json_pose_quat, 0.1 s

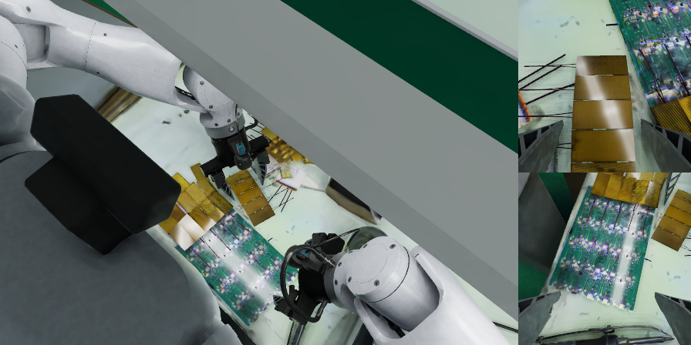R 181 -99 116, -11 49 -87, 98 21 0, 82. L 280 94 15, -15 -47 -87, -95 32 -1, 66. Camera 40 -156 815, 32 29 -90, 66 -75 0
{"right": {"position": [0.181, -0.099, 0.116], "rotation": [0.201, -0.607, -0.752, -0.160], "gripper": 0.082}, "left": {"position": [0.280, 0.094, 0.015], "rotation": [0.207, 0.564, -0.785, 0.153], "gripper": 0.066}}

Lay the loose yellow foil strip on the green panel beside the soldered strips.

{"right": {"position": [0.181, -0.098, 0.116], "rotation": [0.201, -0.606, -0.753, -0.160]}, "left": {"position": [0.279, 0.095, 0.013], "rotation": [0.207, 0.566, -0.784, 0.152], "gripper": 0.062}}
